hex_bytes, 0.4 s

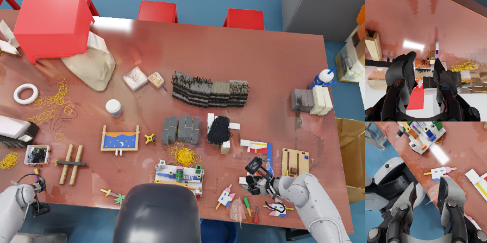R 270 1144 278, -63 74 24, 65 34 68, 33. L -657 1334 317, -15 90 42, -95 -1 -32, 24. Camera 1396, 1 90 44, 100 -1 0

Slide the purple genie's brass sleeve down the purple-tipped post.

800800800800800800B3B82A87F8337E2802799CDE
